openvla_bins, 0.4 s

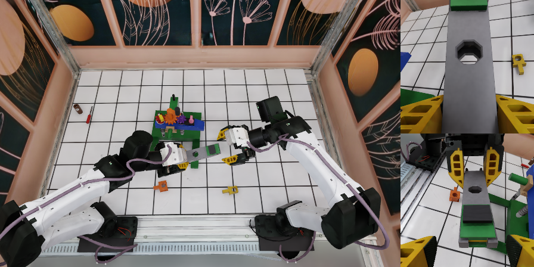R 71 48 810, -87 31 38, -22 -94 26, 61. L -52 79 851, 82 -3 57, 20 95 -24, 34. Camera 967, 1 -49 -87

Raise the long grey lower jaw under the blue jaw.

121 130 131 128 127 128 171 128 128 128 128 128 128 0
